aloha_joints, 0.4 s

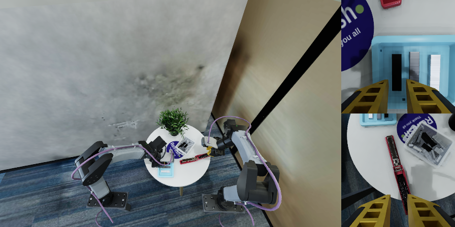R joints -5 83 61 -70 -31 -94, 237 -246 130, 1 52 -85, 100 -3 0, 18. L joints -49 101 55 -26 14 38, 204 18 20, 2 -38 -92, -100 -1 -1, 19. Camera -110 -50 884, 64 3 -77, 3 -100 -2
[-0.850, 1.755, 0.954, -0.452, 0.244, 0.669, 0.20, -0.088, 1.449, 1.072, -1.230, -0.549, -1.641, 0.19]

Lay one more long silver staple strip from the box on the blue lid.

[-0.840, 1.496, 0.955, -0.497, 0.257, 0.661, 0.19, -0.088, 1.449, 1.073, -1.230, -0.549, -1.641, 0.18]
